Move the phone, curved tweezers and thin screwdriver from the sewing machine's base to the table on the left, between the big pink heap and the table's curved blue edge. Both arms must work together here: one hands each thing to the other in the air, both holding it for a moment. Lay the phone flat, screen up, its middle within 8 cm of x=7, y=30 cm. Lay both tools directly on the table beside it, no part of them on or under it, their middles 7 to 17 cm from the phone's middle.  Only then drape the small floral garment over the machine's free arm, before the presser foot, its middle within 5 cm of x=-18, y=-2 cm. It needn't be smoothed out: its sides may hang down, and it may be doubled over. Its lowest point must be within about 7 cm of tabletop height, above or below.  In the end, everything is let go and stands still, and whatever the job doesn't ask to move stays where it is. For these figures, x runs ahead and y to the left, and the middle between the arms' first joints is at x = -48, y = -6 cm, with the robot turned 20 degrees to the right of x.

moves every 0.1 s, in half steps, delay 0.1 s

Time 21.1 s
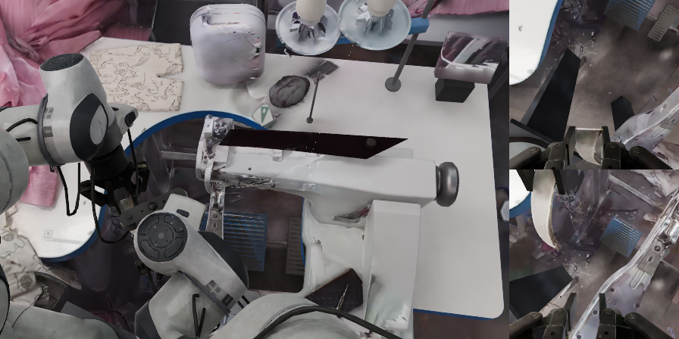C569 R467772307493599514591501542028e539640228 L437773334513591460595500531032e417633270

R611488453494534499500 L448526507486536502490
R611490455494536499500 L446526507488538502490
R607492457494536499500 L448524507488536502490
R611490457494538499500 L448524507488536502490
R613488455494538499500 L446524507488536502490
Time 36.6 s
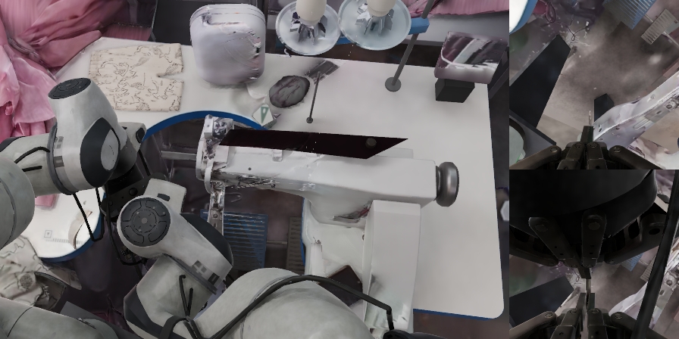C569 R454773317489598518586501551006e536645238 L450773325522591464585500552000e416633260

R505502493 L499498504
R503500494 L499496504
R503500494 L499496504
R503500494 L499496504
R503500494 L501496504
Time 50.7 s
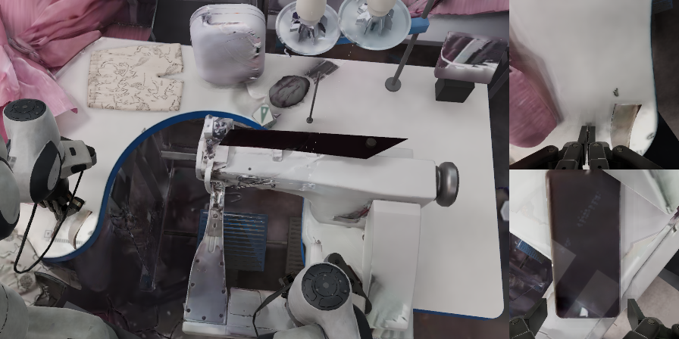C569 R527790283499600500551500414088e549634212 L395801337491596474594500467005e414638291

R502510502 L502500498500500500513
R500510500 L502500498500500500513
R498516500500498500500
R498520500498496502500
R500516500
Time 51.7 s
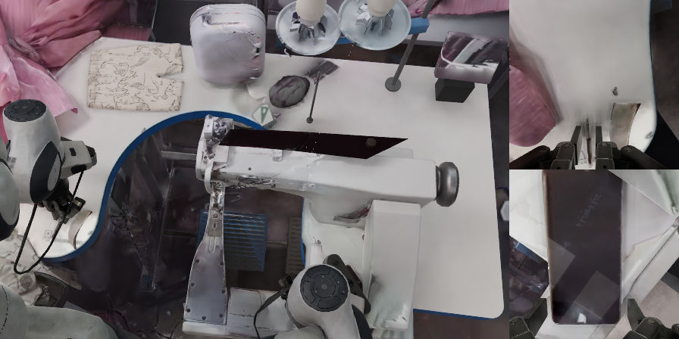C569 R528792283500600500551500414088e549634215 L395801337491596474594499467018e414637291

hold
hold
hold
hold
hold
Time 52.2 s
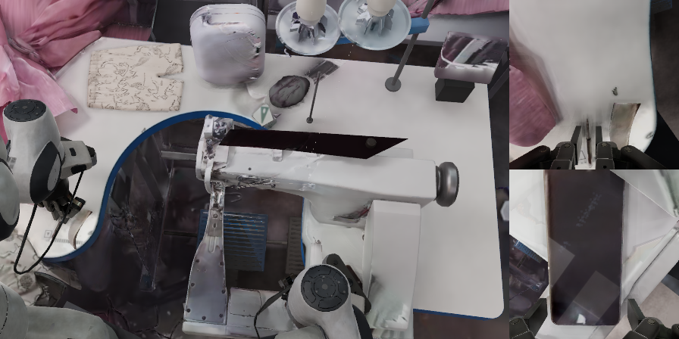C569 R528793283500600500553500415088e549634215 L395801337491596474594499467018e414637291

hold
R496498503
R496498503
hold
hold
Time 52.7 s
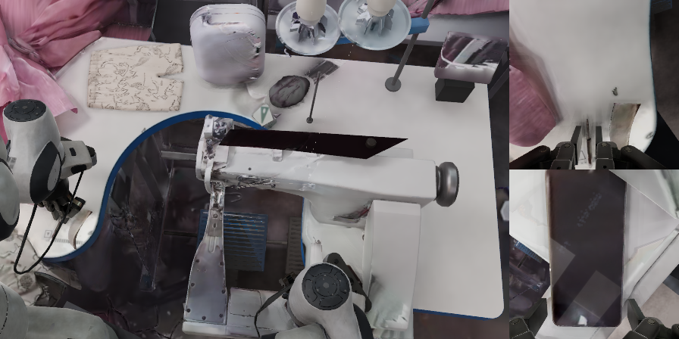C569 R528792284500600500553500415088e549634216 L395801337491596474594499467018e414637291

hold
hold
hold
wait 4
R500500498500500498460
R500500498500500498460
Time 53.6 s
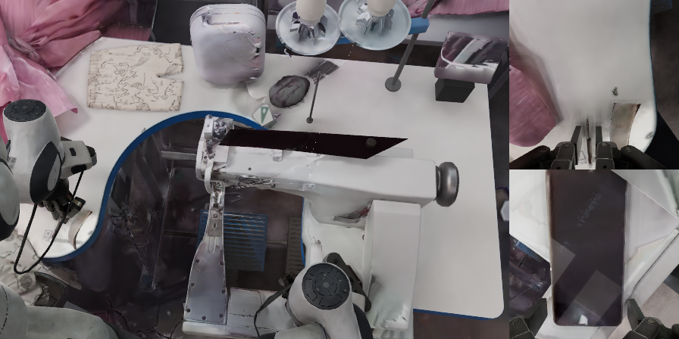C569 R528793283499600500553500415086e549634216 L395801337491596474594499467018e414637291

R500500500500500498460
R500500500500500500460
R500500500502500500460
R500500500502500500460
hold
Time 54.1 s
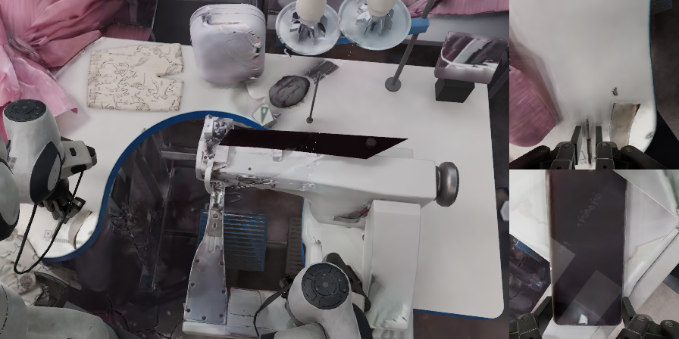C569 R527793283499600500553500415076e549634216 L395801337491596474594499467018e414637291

hold
hold
hold
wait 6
R504500497
R503500496
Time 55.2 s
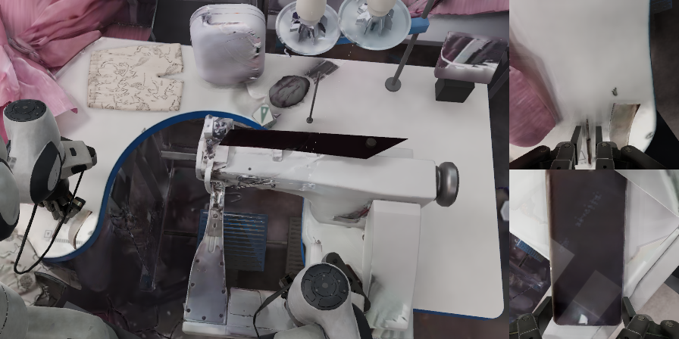C569 R527792284499600500553501415076e549634216 L395801337491596474594499467018e414637290

R486492498 L501470504
R467482498 L501440506
R464480499 L501430508
R456444500500496498490 L512396517500492500500
R454410504500490498490 L523370523502486502500
R453400508502478498490 L542376531504472501540
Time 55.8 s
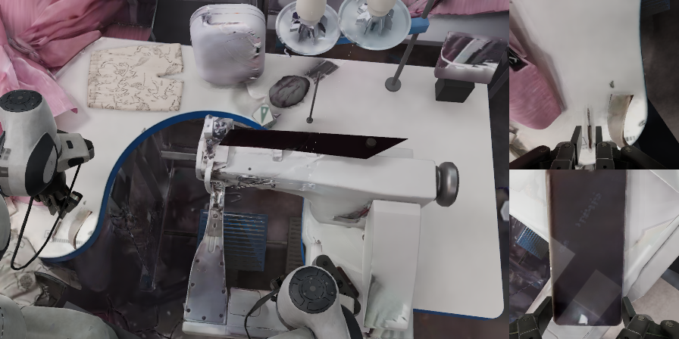C569 R521791282500600499555499416076e548634213 L396790338491596473595500469018e413635280

R449402511504466499490 L559390534506462499540
R460424505504470499490 L556426527504466497540
R462444503504464499490 L564446526503462496540
R460456503502458500490 L570454529501456494540
R454462506502450500490 L581452534501450494532
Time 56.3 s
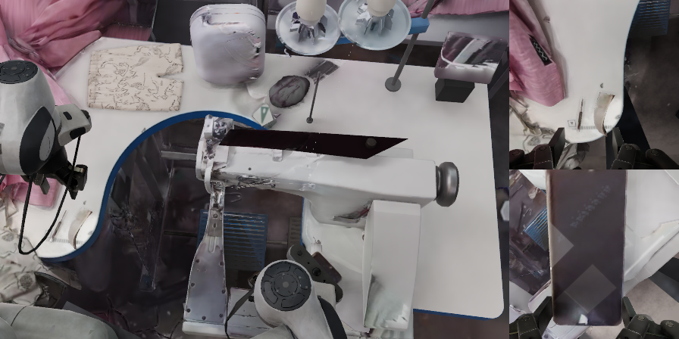C569 R513781284502600503570501429076e548633204 L404775343495597477600503491068e413633266

R451462511502446500490 L586446539503446496520
R448462515502444498490 L588440541503446496508
R446464517502444498490 L588438541503446496500
R442468522503444496490 L590440536505446493500
R439472524503444496490 L593442534505446493500
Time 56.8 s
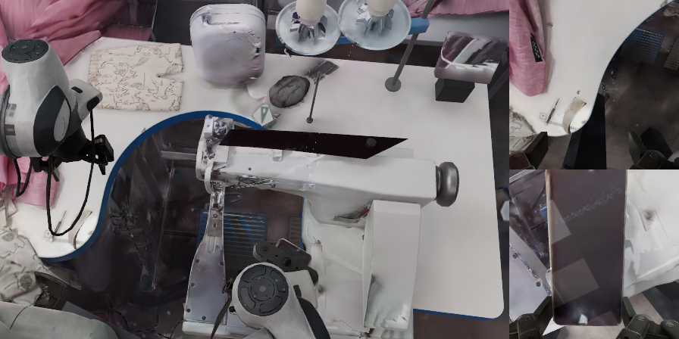C569 R504777285501600507589502455076e547633203 L417766351501598481597504525088e415633264

R433478527504444497490 L599466513503450494500
R430482532502446498490 L604486494503456492500
R443488530500458500490 L587498486501470492500
R436490537500458500490 L570514477501482492500
R427492544502454500490 L557524470501488492500
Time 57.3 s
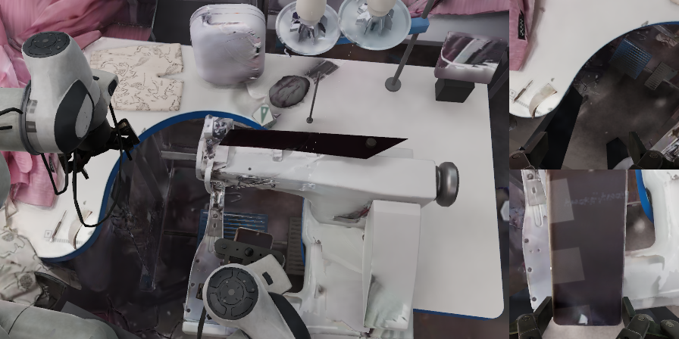C569 R494774288501599511599501483076e546634206 L431764351505599485588503547088e416633262

R412492552506450501490 L543520476501492492500
R403492557506448501490 L532510486501494492500
R423494547502460502490 L526498495501496494500
R424494549502460502490 L522492501501496494500
R420494553504456501490 L522492501501496492500
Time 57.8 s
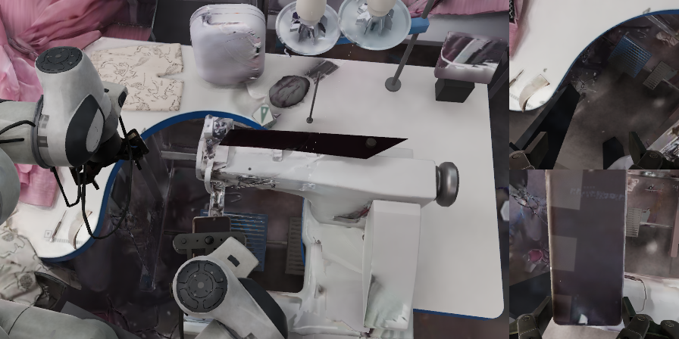C569 R481774294498599515599501510076e543635215 L434767348505599485587503548088e416633261

R434492547504464501490 L522492501501496492500
R428492552504464501490 L518494502501498494500
R423492559504462501490 L510496501
R427490560504464501490 L504498499
R428492564502468502490
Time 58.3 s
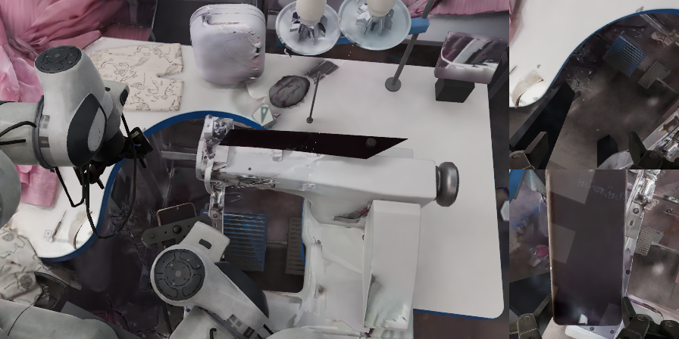C569 R469774301493598518595500532076e541638223 L437766348508599486586500550088e416633260

R436494565502472500490
R444494564500476500490
R451494559500480498490
R462494551500482498490
R470492544499486496490
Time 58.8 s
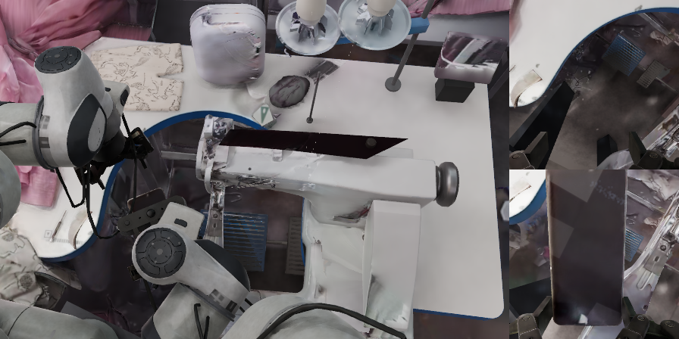C569 R460774309490598519590501544076e539641232 L437766348508599485587500550088e416633260

R477492539499488496490
R481490537499490496490
R485488536499490496490
R487488536499490496490
R487490536499490496490
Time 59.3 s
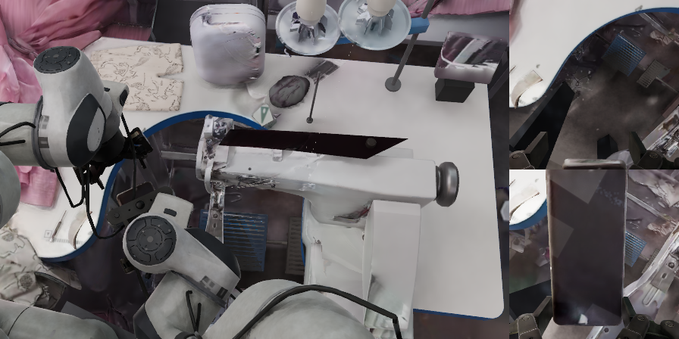C569 R456774312489598519588501547076e537643236 L437766348509599485587500550088e416633260

R488490534500492498490
R492490529498494498490
R495490525497494496490
R499490522499494496490
R499490520
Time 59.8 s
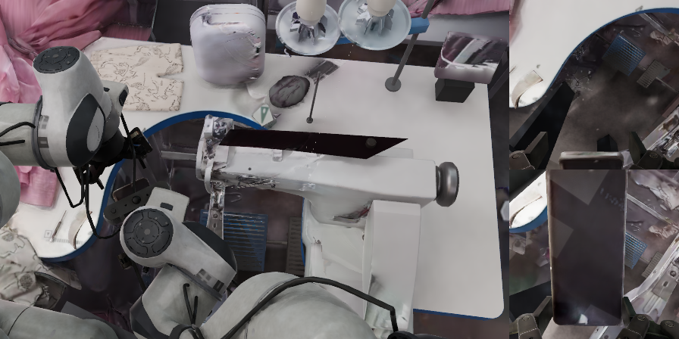C569 R455774314489598518587501549076e537644237 L437766348509599485587500550088e416633260

R498488518
R498488518
R498490516
R498494512
R499498504
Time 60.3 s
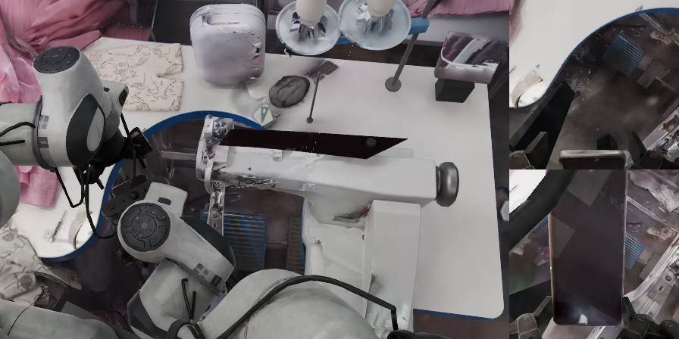C569 R455773316490598518586499551076e537645238 L437766348509599485587500550088e416633260

R498502500
R499502496
hold
hold
hold
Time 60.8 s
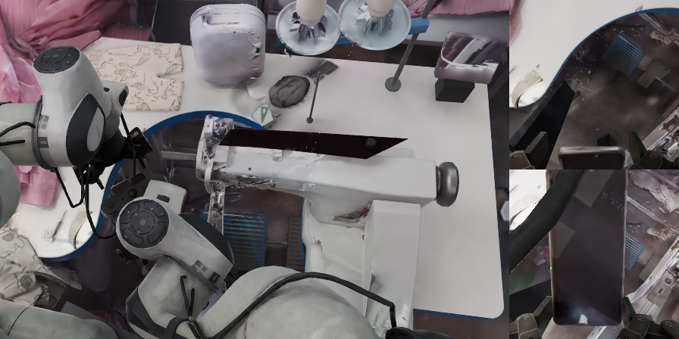C569 R455773316490598518586499551076e537645238 L437766348509599485587500550088e416633260

hold
L513504492
L524508483500498500500
L531510472
L530510468
L526508466
L524504471
L521502477
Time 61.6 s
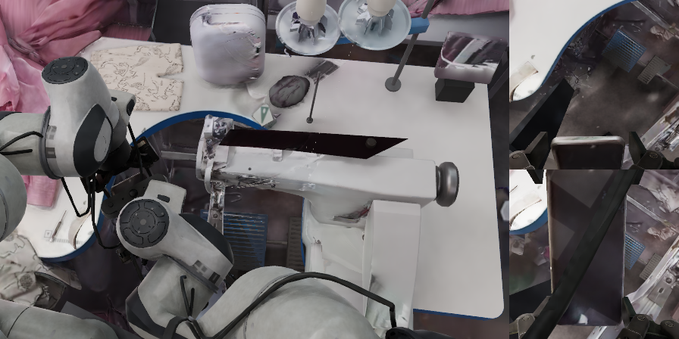C569 R455773316490598518586500551076e537645238 L440768343509598485587500549088e416633258

L519500479
L520500481
L520502481
L522502481
L518502485
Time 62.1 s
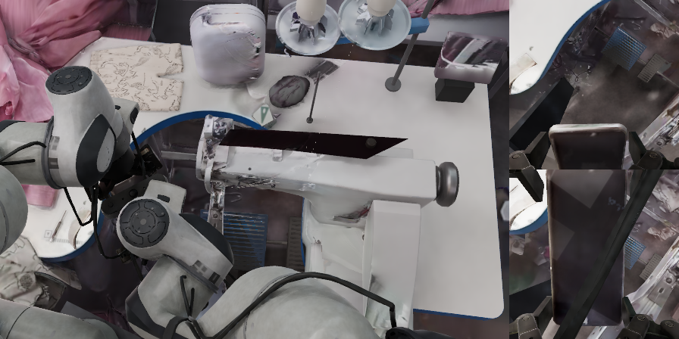C569 R455773316490598518586500551076e537645238 L442769340509598485587500549088e416633256

L515500490
L513498494
L512498496
L512498498500494500460
L512498498500494500460
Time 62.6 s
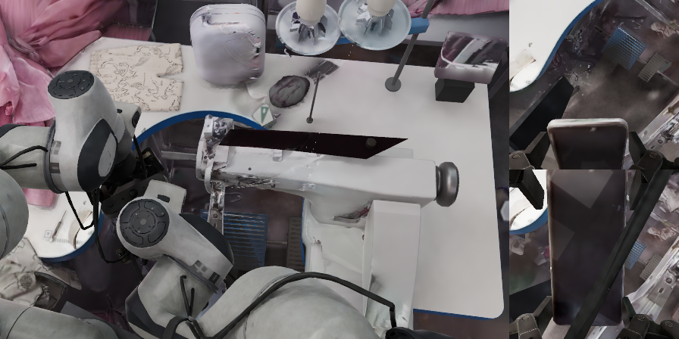C569 R455773316490598518586500551076e537645238 L443769339509598485587500549086e416633255

L510498499500496500460
L508498497500498500460
L506498497500498500460
R496498499 L506498497500498500460
R494498499 L504500497
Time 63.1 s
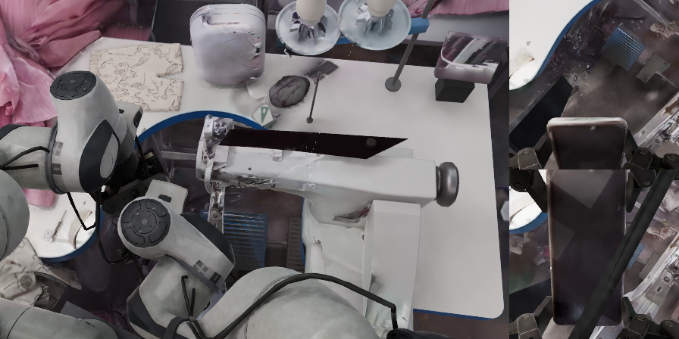C569 R456773316490598518586499551076e537645238 L444769339509599486587499550077e416633254

R494500499
R492500501
R492500501
R492498501
R492498501
R492498501
R492498501
R492498501
R492498501
R492498501
R492498501
R492498501500500502514
R492498501500500502512
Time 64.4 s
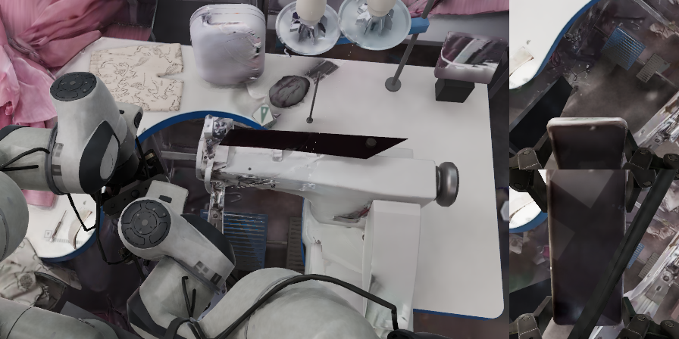C569 R456773316490598518586499551076e537645238 L444769339509599486587499550077e415633254

R492498501500500502512
R494500501500500502508
R500504500 L497498504
R504508501 L493498505
R504510501 L493498507
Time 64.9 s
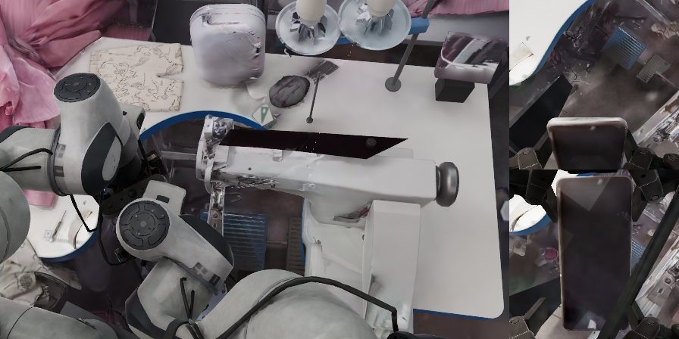C569 R455772316489598519586500551087e537644237 L445769338509599485586500551077e415633254

R504510501 L493498505
R504510501 L495498505
R504510501 L495498505
R504510499 L495498505
R517500480 L481496527
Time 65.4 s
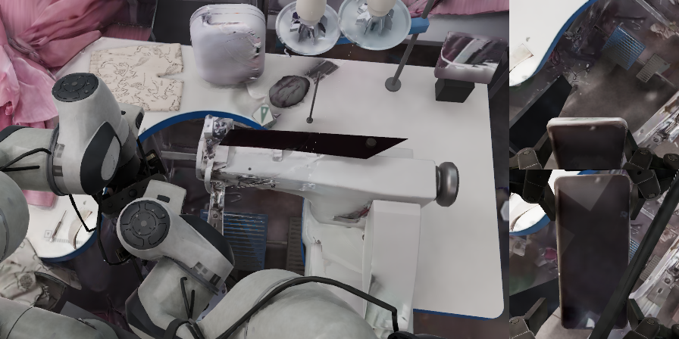C569 R455772316489598519586500551087e537644237 L444769338509599485586499551077e415633255

R533490457 L468492549
R555480444498504498500 L456500566498508500490
R574466438500508498500 L449510573494516503490
R588456436502510498500 L446524576491522505490
R599454442504514497500 L448536565487528508490
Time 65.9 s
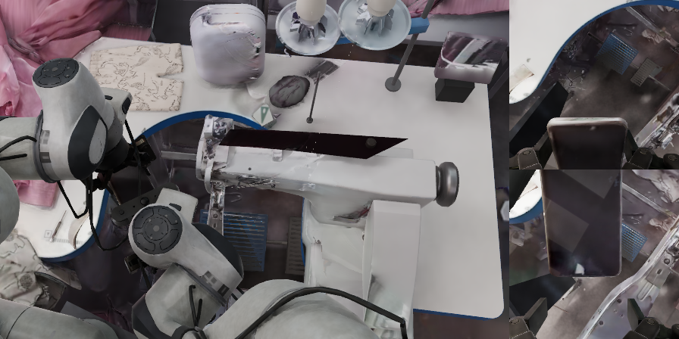C569 R462772309490598514588503547087e540641231 L438767348512599488588495546077e416633259

R606456449504516497500 L453544559483532508490
R609460457503520496500 L456548550483534508490
R583468469506514497500 L467540537485526508490
R583470469503514496500 L464538535487526508490
R585470469503514496500 L462536535487530508490
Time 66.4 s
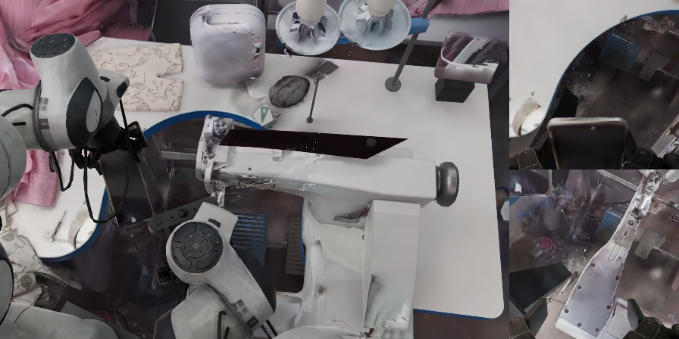C569 R478768302492599514593502537087e544635217 L432772357509598482595497531077e418633274

R596470467501518496500 L457536538487534508490
R581472473501514496500 L464532531487526508490
R585468474501514496500 L464534533487526508490
R587464474501514496500 L462538535487528508490
R597464473501516496500 L457540538487534508490
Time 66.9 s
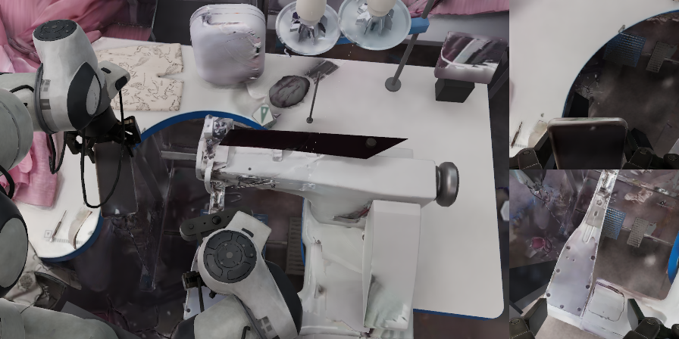C569 R491766298494599512596502526087e546634206 L428775363506597478599498515077e419635284

R580466477501512496500 L464536531487526508490
R584466477501510496500 L462538531487526508490
R586464478500512498500 L462540533487530508490
R596462477500514498500 L459542538485534508490
R578466481502510498500 L466538529487526508490
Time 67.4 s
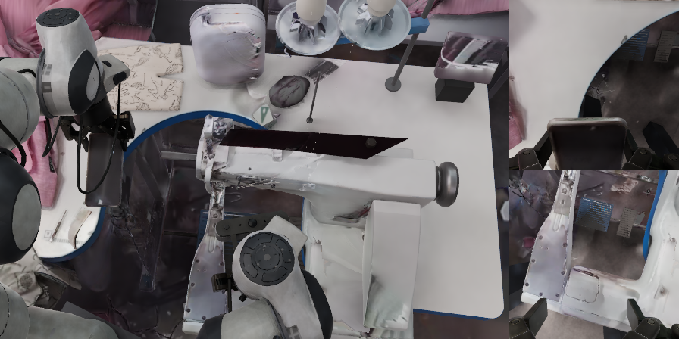C569 R506762295497599510599502517087e549633196 L422779370501597475600498498077e420638293

R580466483502510498500 L462548531487526508490
R584464483500510498500 L458558534487530508490
R594462481498512498500 L452568537485534508490
R575466486500508498500 L462560529487526508490
R577466488500508500500 L467570523489520508490
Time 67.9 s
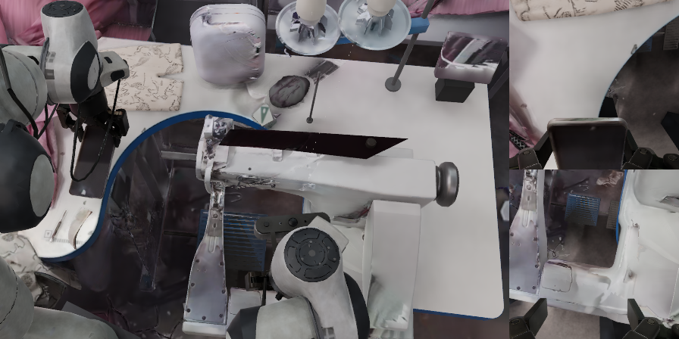C569 R521758294498600507600501509087e551634189 L416785376497596472598498482077e421643302

R579464485498508498500 L470578516489516508490
R591462486498510498500 L470588514491516507490
R575466488500508498500 L473576512493512507490
R579466489500508498500 L477570507495510507490
R585466489499508496500 L482562504495508507490
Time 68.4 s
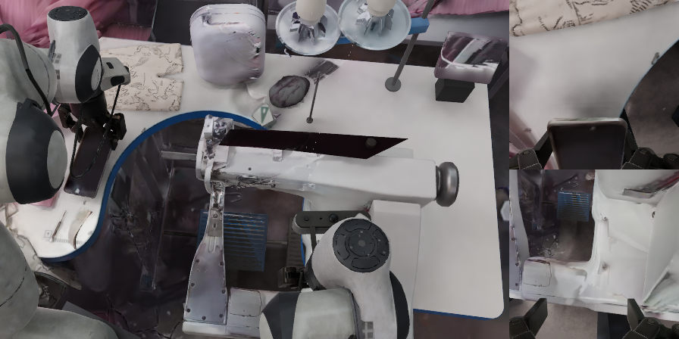C569 R534755293497600504600503502087e552634184 L413795378495595469597498477077e421648311

R595464487497508494500 L484558502497506506490
R581468489499506494500 L486546502497506506490
R578466492499504494500 L488538500497506506490
R570468493499504494500 L490528499495506507490
R566468495499504492500 L492524499495506505490
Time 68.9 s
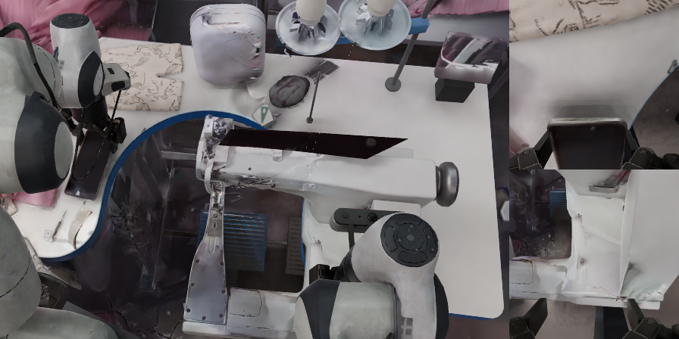C569 R547752292497600502600503496087e552635181 L412800379495595469597498477077e421651315

R560468498499504492500 L492522497497506504490
R554468499499502492500 L491522495495506505490
R540472499499500494500 L493522495497504504490
R536472497501498494500 L498516498
R536474497501498494500 L500510502
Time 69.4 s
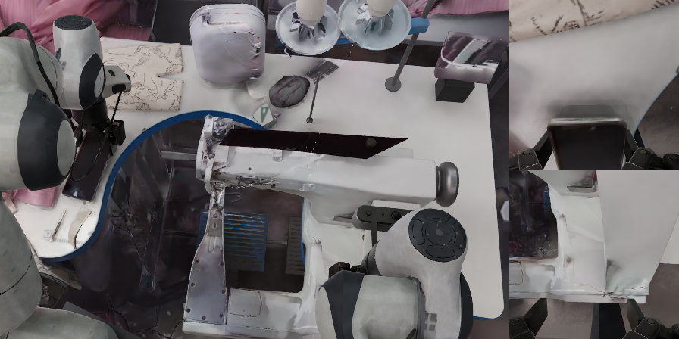C569 R553750291497600500600503493087e552635181 L410802378492594468597499474077e421652316

R536474497501500492500 L503502504
R538474497501500492500 L504498501
R538474497499500492500 L504496499
R536474497499500494500 L502496498
R530476498501498494500 L502496498
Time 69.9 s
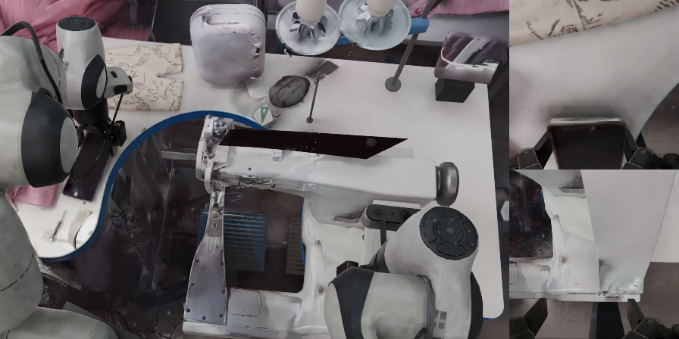C569 R557749291497600499600503491087e552635181 L411803379492594468596499474077e422653318

R526478499501498494500 L499496496
R522480497501496492500 L499496496
R520480497501496492500 L499496496
R518480498501496492500 L501496496
R518480498501498494500 L501496496
